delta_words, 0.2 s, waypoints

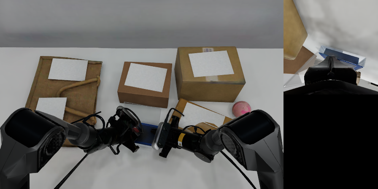R 33 839 343, -66 57 49, -35 34 -87, 0. L -37 824 340, 54 72 43, -62 -1 79, 31. Camera 868, -2 86 51, 100 2 0

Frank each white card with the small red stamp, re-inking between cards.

R right 5 down 10 near 5 tipnear 2 tipright 1 L right 5 down 1 away 2 cw 1 tipright 1 close 31
